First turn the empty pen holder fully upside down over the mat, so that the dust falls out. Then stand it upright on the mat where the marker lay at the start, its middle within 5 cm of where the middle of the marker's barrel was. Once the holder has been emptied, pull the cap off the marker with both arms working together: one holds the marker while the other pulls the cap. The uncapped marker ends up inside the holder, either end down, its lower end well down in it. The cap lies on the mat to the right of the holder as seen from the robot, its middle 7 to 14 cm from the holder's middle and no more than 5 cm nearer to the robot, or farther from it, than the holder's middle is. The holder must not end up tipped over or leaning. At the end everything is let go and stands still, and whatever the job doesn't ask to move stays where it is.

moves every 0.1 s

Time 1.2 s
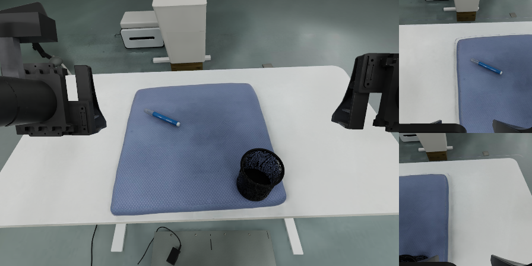C554 R568570309501567575600502498074 L444574310503570572600498498074

R494502499501498500500 L501503507499506504495
R489504497502496500500 L501505513498513507495
R482507494503494500492 L502511524496523512493
R478515490501492500492 L504522532493531516500
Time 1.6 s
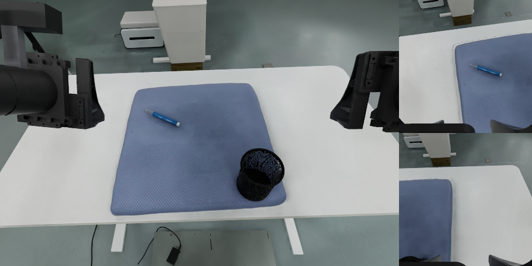C554 R565568309498562579600502501065 L445572315506569572599506486065

R475520489500491500494 L506532538492538518493
R473523488500490500500 L505534539493542519500
R470527487501489500493 L506534541495545519493
R469529485502489500500 L507534543498547518500
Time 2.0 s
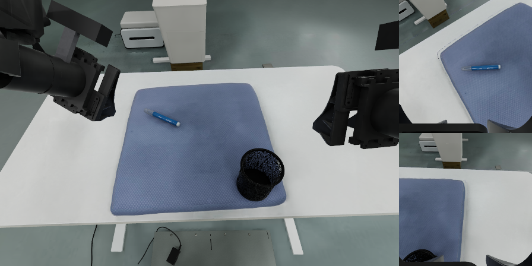C554 R556572307489557582599502512057 L446580328520575563584521449055

R471532485501489499493 L508537545500549517493
R474535485500491499500 L509540545501549516500
R479536488499493499494 L510545546502549516493
R482537489498494499500 L511548546503549515500
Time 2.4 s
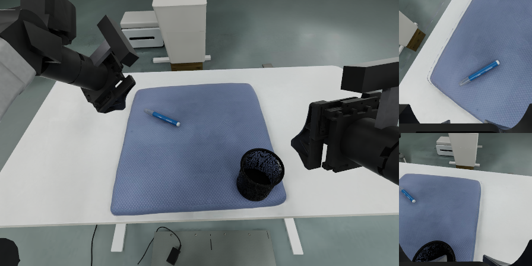C554 R546579303479552583597502524050 L448590342534579552548533419047

R487535491498496499500 L510551543503547514495
R490533491497497498500 L508553539502544513500
R493530491497498498500 L507549531502537511500
R494527492498499499500 L506544525502532509500
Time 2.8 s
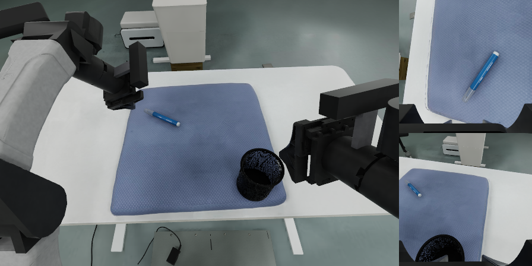C554 R543584301476551582596501528048 L450602353541582539512538408044

R497522494 L504531514501521506500
R499518495497500499500 L503521508500513503500
R500515496496501499500 L502515502499507501500
R500515496496501499500 L502515500498505500500
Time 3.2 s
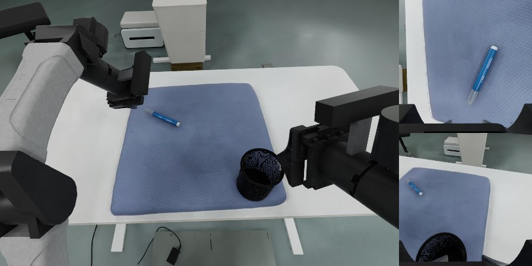C554 R542586301475551583596501529048 L450605357542583536495542409044

R500514496496501499500 L502518499496503499500
R500514496496501499500 L502519498495502499500
R501513497497501499500 L501518498495502499500
R501509498 L500516498496501499500
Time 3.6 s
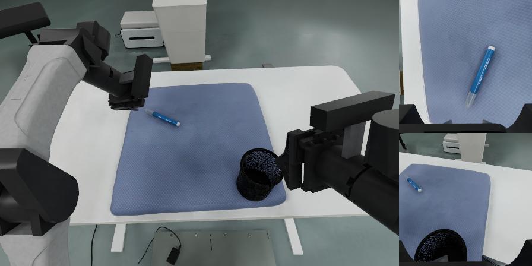C554 R542589300476553581596500528048 L451608357543584533493540409044

R500505499 L500509499
L499503499
L499502499
L499502499
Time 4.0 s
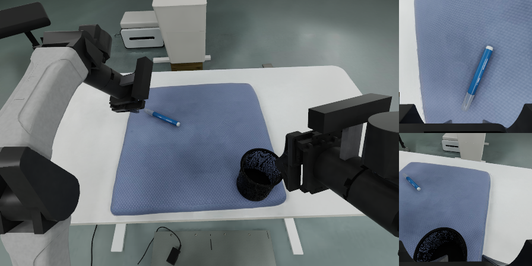C554 R542590300476553581596500528048 L451610357544584531493538408044

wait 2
L500497501
L500497500
L500497500
L500497500
L500498500
L500498500
L500498500
L500498500
L500498500
L500498500
L500498500
R498509504 L502508505499499500500
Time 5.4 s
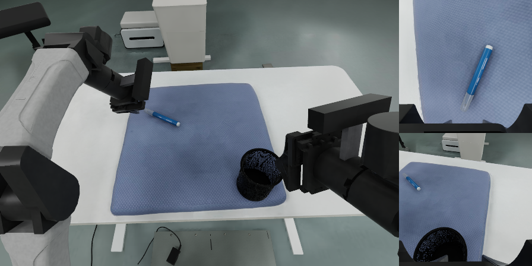C554 R542590300476553582596500528048 L451610357544584531493538408044

R497518509502499501500 L505517510498498500500
R496525512 L508527514497498501500
R496528513 L510536516496499501500
R497524513 L511535513496499501500
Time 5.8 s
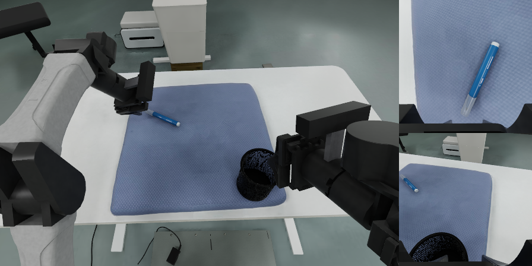C554 R540596304476550583596500528048 L451617360544584530495536407044

R498519511 L512529511497500502500
R499512506 L509516508
R500507503 L506510506
R501504501 L504507505
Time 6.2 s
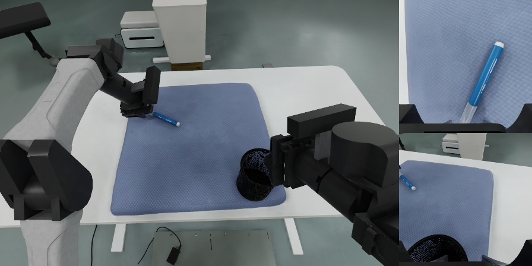C554 R540599306476551583596500528048 L453620361544585529495535406044

R501503501 L504508504
R501503501 L504508504
R501503501 L504509504499500502491
R501503501 L504509503499500501491
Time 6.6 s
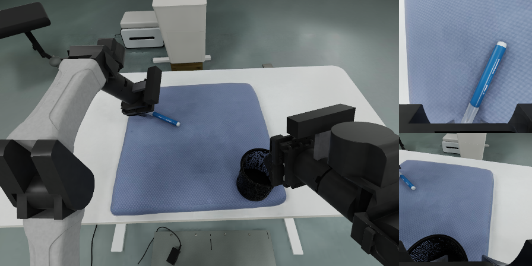C554 R540600306476551582596500528048 L453621362543585530495535407034

R500502501499499499490 L503509502499500501491
R499501500499499500490 L502508500
R499500500500499500486 L502509498498501500489
R500498500500499500494 L501508498
